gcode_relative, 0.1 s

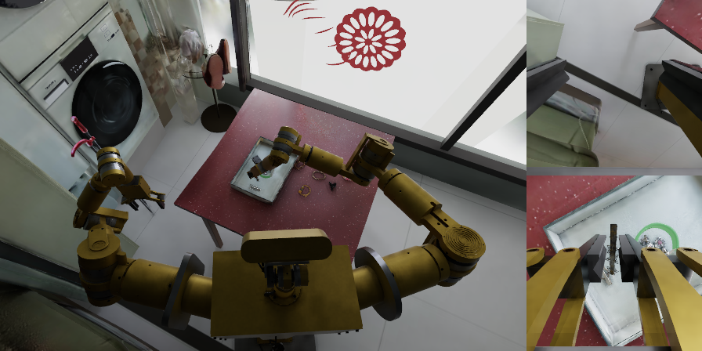R 495 62 83, 37 23 -90, 52 -85 -1, 14. L 346 485 91, -2 -1 -100, 1 -100 1, 91. Camera -160 41 1217, 49 -1 -87, -4 -100 -1

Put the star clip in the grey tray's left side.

T1 G91 G1 X2.6 Y1.3 Z-4.1 A0.0 B0.0 C0.0 S0.0
